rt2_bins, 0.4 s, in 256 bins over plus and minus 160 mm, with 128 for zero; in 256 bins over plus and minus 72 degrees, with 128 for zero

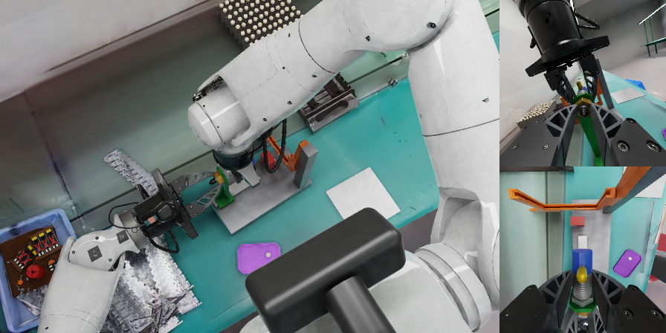R 354 -50 154, 1 -3 -100, -100 -8 -1, 24. L 351 -9 156, 9 -100 -2, -93 -7 -36, 26. Camera 37 84 1071, 31 -17 -93, -48 -88 0

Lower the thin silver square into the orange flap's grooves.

0 128 128 128 128 128 127 137 128 128 128 128 129 128 142
